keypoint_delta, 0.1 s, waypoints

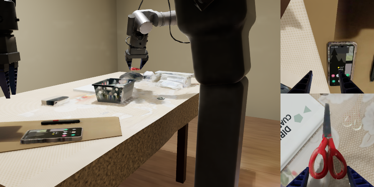R -28 170 1378, -14 82 56, 97 0 24, 58. L -342 143 632, 0 100 0, -16 0 99, 42. Camera 294, 0 22 97, 100 0 0

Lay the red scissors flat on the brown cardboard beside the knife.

R510502437486501475444501499 L500500500499500505501500496
